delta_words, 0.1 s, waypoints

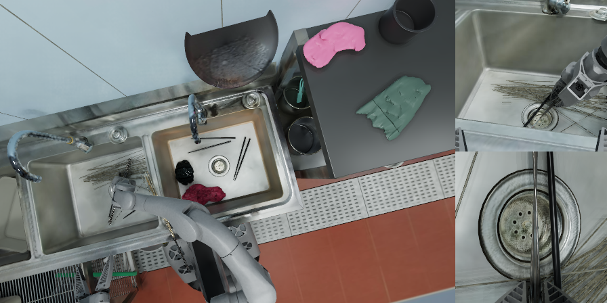R -546 1217 -54, -41 90 14, -87 -43 25, 12. L -513 922 -360, -29 60 75, 93 -1 37, 119. Camera 1249, 0 100 8, 100 0 0

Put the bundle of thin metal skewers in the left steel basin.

R left 1 up 2 away 1 tipnear 1 open 18
